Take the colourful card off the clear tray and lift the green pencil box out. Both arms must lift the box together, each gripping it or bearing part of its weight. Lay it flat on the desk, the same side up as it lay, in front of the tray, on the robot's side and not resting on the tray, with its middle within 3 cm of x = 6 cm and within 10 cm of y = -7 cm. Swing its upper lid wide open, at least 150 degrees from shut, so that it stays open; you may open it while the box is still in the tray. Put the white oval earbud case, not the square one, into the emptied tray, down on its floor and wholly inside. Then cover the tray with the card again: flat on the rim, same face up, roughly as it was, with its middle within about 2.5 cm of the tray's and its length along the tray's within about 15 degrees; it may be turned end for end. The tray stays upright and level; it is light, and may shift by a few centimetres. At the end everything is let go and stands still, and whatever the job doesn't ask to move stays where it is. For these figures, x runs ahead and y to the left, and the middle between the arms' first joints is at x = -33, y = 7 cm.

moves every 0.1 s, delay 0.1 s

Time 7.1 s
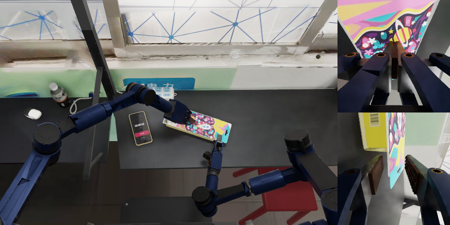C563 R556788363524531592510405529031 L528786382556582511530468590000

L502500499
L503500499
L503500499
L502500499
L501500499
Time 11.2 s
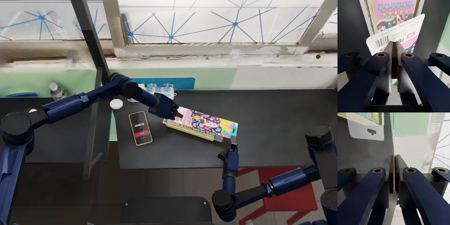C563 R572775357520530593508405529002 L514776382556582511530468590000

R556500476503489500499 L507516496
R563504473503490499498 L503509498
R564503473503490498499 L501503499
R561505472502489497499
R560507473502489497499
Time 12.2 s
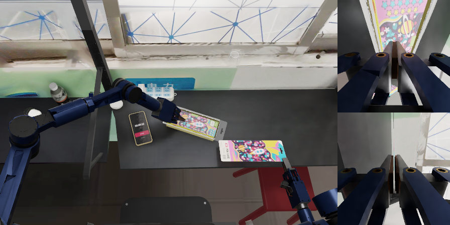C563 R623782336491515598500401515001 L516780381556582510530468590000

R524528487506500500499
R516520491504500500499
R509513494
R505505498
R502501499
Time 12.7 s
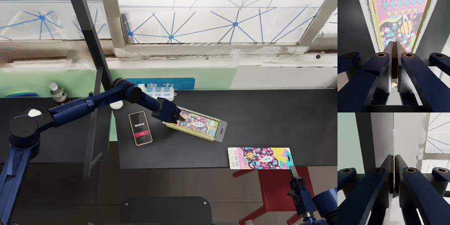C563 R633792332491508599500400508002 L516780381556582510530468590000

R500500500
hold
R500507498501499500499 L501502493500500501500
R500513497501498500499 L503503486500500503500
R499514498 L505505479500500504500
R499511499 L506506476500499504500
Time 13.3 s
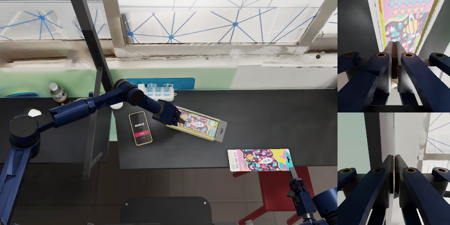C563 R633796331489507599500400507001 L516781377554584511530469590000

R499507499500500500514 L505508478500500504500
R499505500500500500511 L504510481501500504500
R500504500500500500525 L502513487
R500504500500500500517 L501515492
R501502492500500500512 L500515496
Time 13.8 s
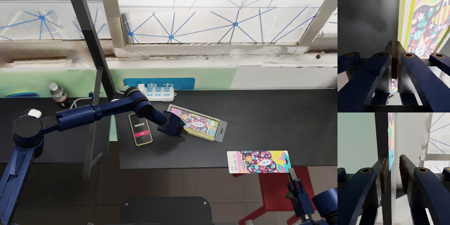C563 R633799331489507599499400507024 L518787368549587512532470590000

R501501484 L500513499
R502498478 L502508503
R502494477 L503503506
R502478486 L503500507
R501463496 L503500507
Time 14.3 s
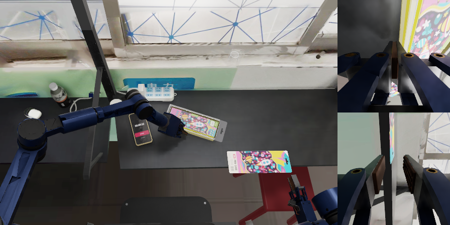C563 R634795321489507599500400507026 L519791370549587512532470590000

R507468516499507492500 L502500504
R513480533498514484500
R514482546497519482505
R514481552495524480505
R510480552493526483506
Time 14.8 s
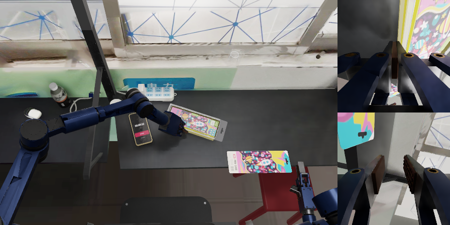C563 R641783339520511597474405517029 L520791371549587512532470590000

R505481550491526487505
R497483546489525491506
R489485544488524496500
R478487541487522501505
R469488539486521504500
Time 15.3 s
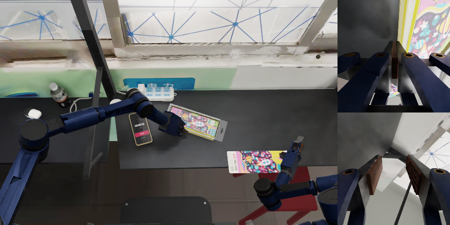C563 R640776360564525572475418551035 L520791371549587512532470590000

R457491537485519509505
R448494536484516514500
R439496535485512517506
R435498532487510519500
R432501528488506520505
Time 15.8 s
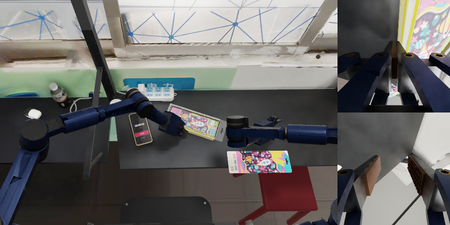C563 R613775376570560539512437576040 L520791371549587512532470590000

R431502527489504520500
R431503524491502520500
R431504522492500520500
R432506520493498520505
R431506519495497520505
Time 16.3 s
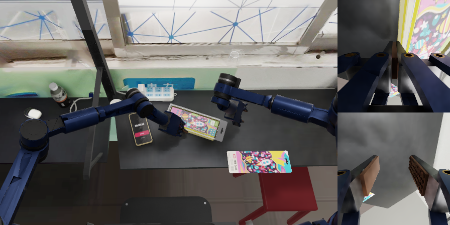C563 R580778386546585525532458585042 L520791371549587512532470590000

R431506517495496520505
R431507515495495520500
R437507513497495518500
R442506511498495517500
R454505507498496514500
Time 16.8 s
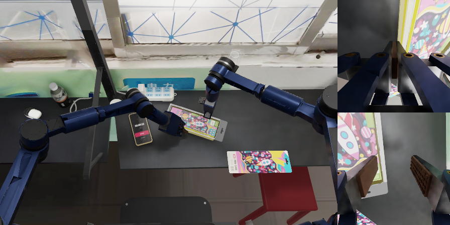C563 R541782395507598519535480592046 L520791371549587512532470590000

R465504505499497510500
R483508502500498505500
R496513500
R500509499
R500503499
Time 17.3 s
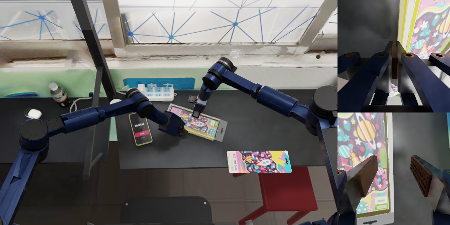C563 R532786396497598518534484593046 L520791371549587512532470590000

hold
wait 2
R500502502
R500506503
R500508503500499500500
R500508502
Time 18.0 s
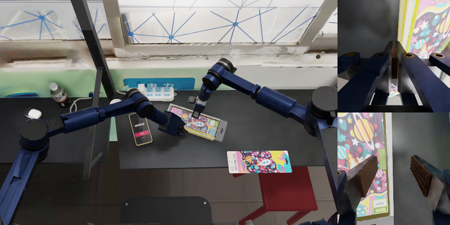C563 R532788397497598518533484593046 L520791371549587512532470590000

R501505502
R500503500
R500502500
R500502499
R499502498
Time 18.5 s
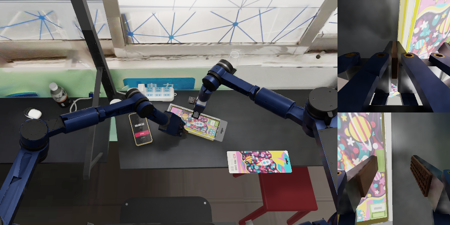C563 R532789397497598518533484593046 L520791371549587512532470590000

R499502497
R499501496
R499500496
R498500496
R499500496
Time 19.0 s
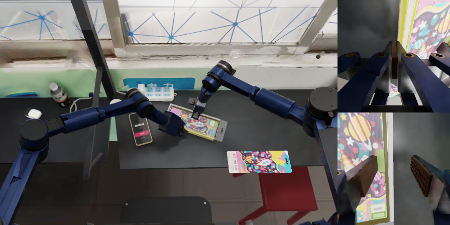C563 R532789397497598519533483593046 L520791371549587512532470590000

R499500497
R499501498
R499501498
R499500498
R499500497
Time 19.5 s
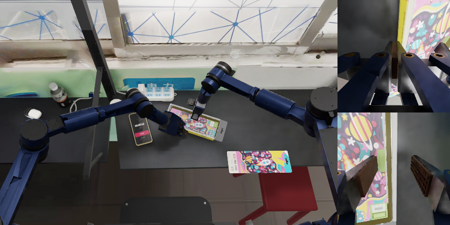C563 R531789395497598519533483593047 L520791371549587512532470590000

R499500497
R499500497
R499500497
R499500497
R499501497
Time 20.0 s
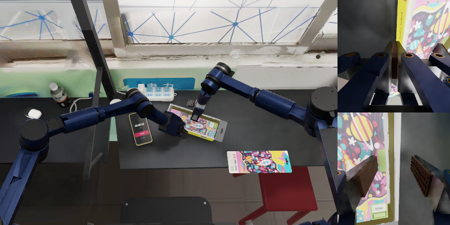C563 R531789394497598519533483593047 L520791370548587511532470590000

R499501498
R499500498
hold
hold
hold
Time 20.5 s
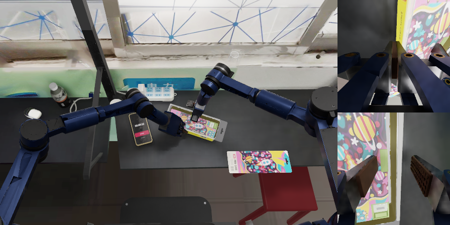C563 R531789393497598519533483593047 L520791370548587511532470590000

hold
hold
R500500500
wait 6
R500496500
R500492500
R502494506
R504497512
R505500513
R505502513
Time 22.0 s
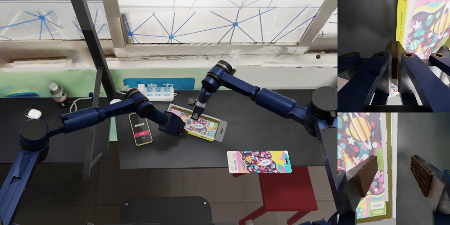C563 R532788396497598519533484593047 L520791370548587511532470590000

R503501508
R501500502
hold
hold
R501502503
R502504506
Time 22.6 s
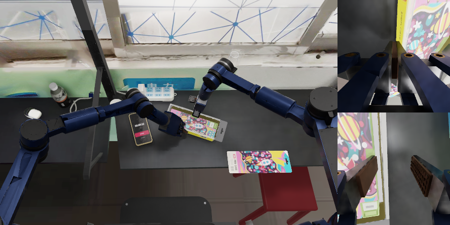C563 R533788398497598518533484593047 L520791370548587511532470590000

R502504506
R502503505
R502502504
R502501504
R501503503
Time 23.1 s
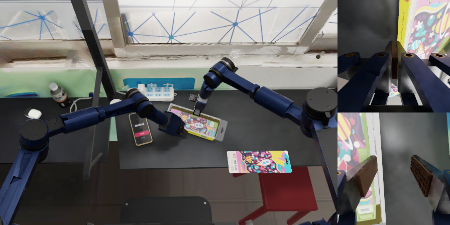C563 R534790401497598518533484593047 L520791370548587511532470590000

R500505501
R499507499 L500500501
R499507499 L501500503
R500504498 L502500504
R500501498 L502500504
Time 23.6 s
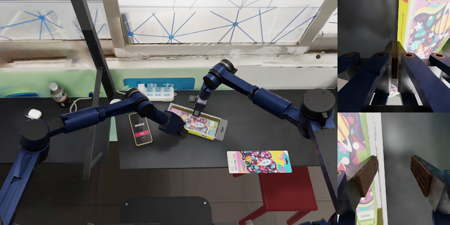C563 R534792401497598518533484593047 L520791372549587512532470590000

R499500498 L501500502
R499500498
R500498499
R500496499
R499492499
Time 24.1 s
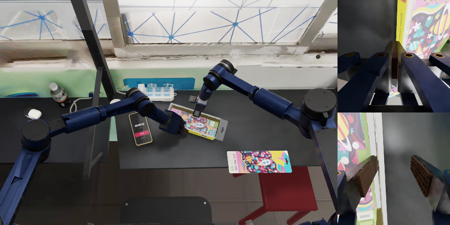C563 R534792401497598519533483593047 L520791372548587511532471590000

R499490500
R499486499
R499484498
R499482496
R498481495
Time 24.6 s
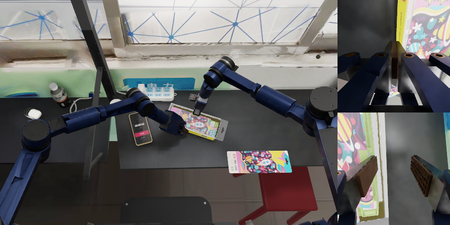C563 R533786399497598519533484593047 L520791371548587511532471590000

R497481492
R496482490
R496485488 L495499499
R495486487 L490497497
R494488485 L481494499
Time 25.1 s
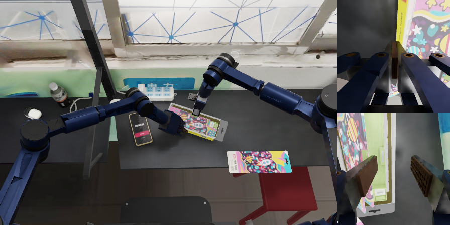C563 R531776393497598518533484593047 L518790371549587511532470590000

R493490483 L474492501
R494493482 L464491508
R494496483 L458491513
R495498487 L455491516
R496500490 L455490516
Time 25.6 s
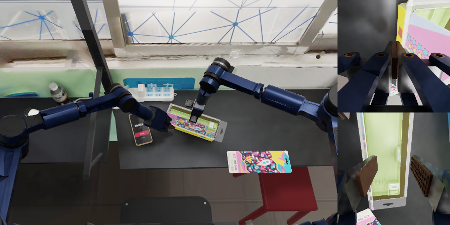C563 R527774384496598518533484593047 L500785375549587512532470590000

R506503495500499501493 L465490520497497499514
R514506498499499502493 L476491523495494499506
R527511499499500503472 L490492525492490498509
R535515498499500504477 L501492525490487498500
R530518502499500503481 L506494520491489498506
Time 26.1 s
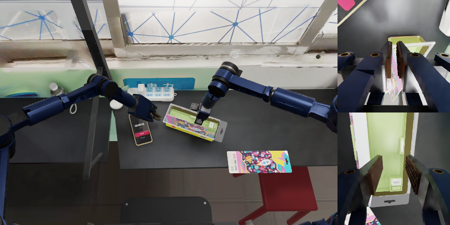C563 R534777382493598517532486594025 L489782385550586509521478595007

R520520506 L507495516493491498500
R509517506 L504497510496494499500
R504514505 L503498506498497499500
R501507502 L502499503
hold
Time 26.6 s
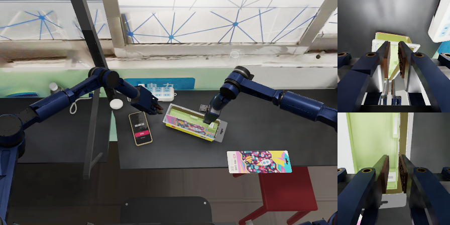C563 R542785384491598516532487594014 L491779392551586507508487599011

hold
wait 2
R501506500499502501500
R501512500499503500500
R501511500
R499507499
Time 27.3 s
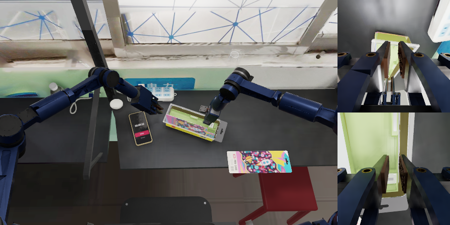C563 R542788385491598516535488593014 L491779392551586507508487599011

R501503502
R502501505
R502504504
R500508501
R500510499
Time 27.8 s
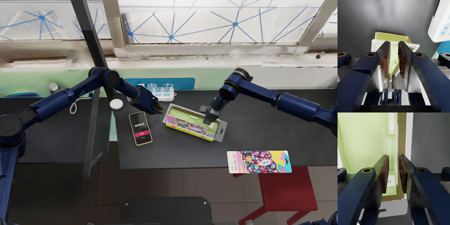C563 R543791386492598516535488593014 L491779392551586507508487599011

R500510499
R501506501500500500486
R501502502500500500486
R501500502500500500494
hold
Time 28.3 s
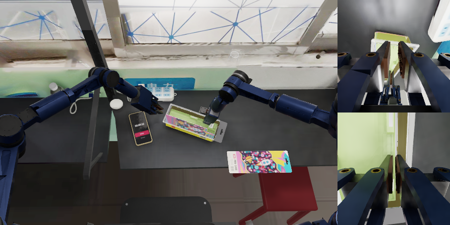C563 R543793386491598516535488593003 L491779392551586507508487599011

hold
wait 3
R499500501500497500497
R499499502500495500497
R499499503500494500497
R499500503500493500497
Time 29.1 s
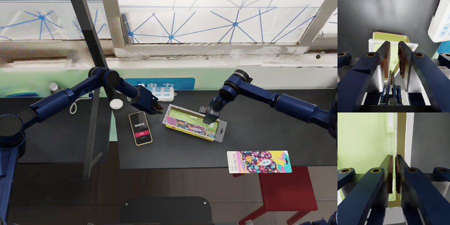C563 R543793387491598515529488595003 L491779392551586507508487599011

R498500503500493500497 L506501500
R498499503500493500497 L511503501
R499499503500493500497 L523506500
R499500503500493500497 L533507501500501500500
R499500502500494501497 L533508499499502500500
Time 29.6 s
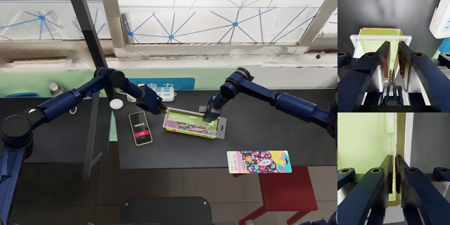C563 R542793389489598514516488598003 L500782393551586507509487599011

R498500502500495501497 L529508499
L519508499
L512507498
L505503499
L502501498
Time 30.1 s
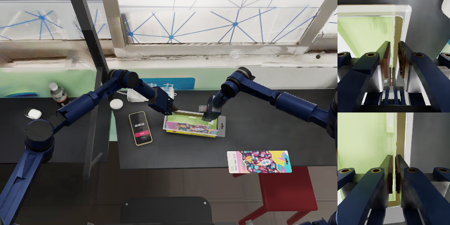C563 R541793389487598513511488599003 L509784393551586506510487599011

hold
hold
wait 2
L499506497500502500500
L499511494500503500500
L500511495
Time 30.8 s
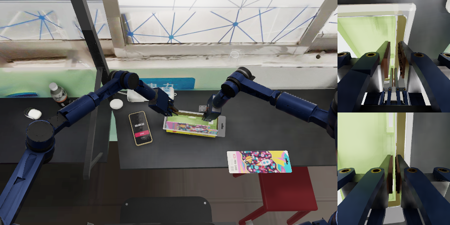C563 R541793389487598513511488599003 L509787391551586505512487598011

L500508498
L501504503
L501501506
L501504503
L501508500
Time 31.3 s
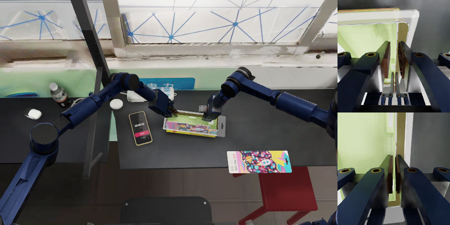C563 R541793389487598513512488599003 L509789392551586504512488598011

L500510499
L500510499
L500506501500500500489
L501501503500500500489
L501500502501500500495
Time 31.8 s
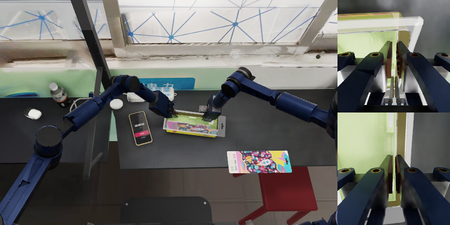C563 R542793389487598513512488599003 L509792393551586504512488599003

hold
hold
hold
hold
hold
R500493500 L500494500
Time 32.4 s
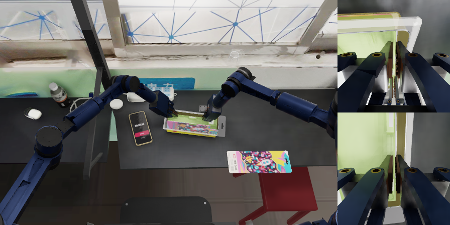C563 R542793389487598513512488599003 L509792393551586505512487598003

R501487500 L500488500
R500480501 L500481501
R500476501 L500476501
R500468501 L500468501
R500463501 L500463502
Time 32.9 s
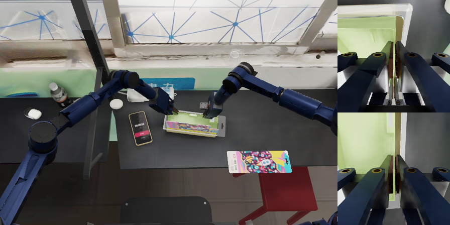C563 R542784389487598513511488599002 L509784393551586505512487599002

R499461503 L500460503
R499461503 L500460502
R500462502 L500461502
R500463502 L500463502
R500472502 L500472502
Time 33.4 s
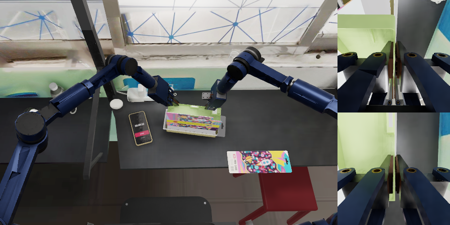C563 R541762390487598513511488599002 L509762393551586505512487599002

R500481502 L501481501
R500491501 L500491501
R500497500 L500497500
hold
hold
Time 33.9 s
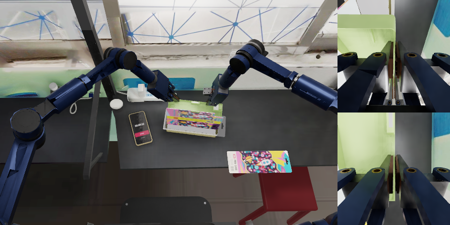C563 R541758390487598514511488599002 L509758394551586505512487598002

hold
R498500491 L499500491
R497501482 L498500482
R497503475 L496503474
R496505470 L495505471
R498516480497500500498 L496516480497500501499
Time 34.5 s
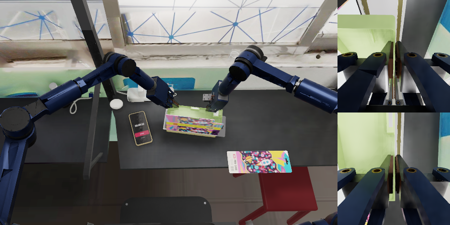C563 R541759380487598513512488599002 L508759384551586505512487598002

R499527490494500500498 L498527490494500501499
R499532493493500501498 L500532492492500501499
R499533493492500501498 L500533492491500501499
R499524486494500501498 L499524486495500501499
R497515480 L498515480
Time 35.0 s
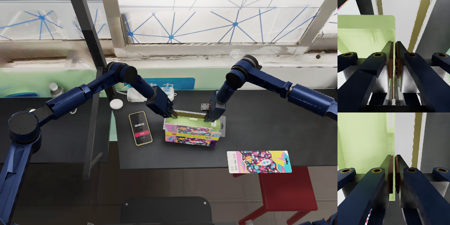C563 R540773375486599502512500599002 L507773378550587495512499599002

R497512478 L497512477
R497512477 L496512478
R498516480 L497516480
R498519484 L497519484
R498521487 L497521486
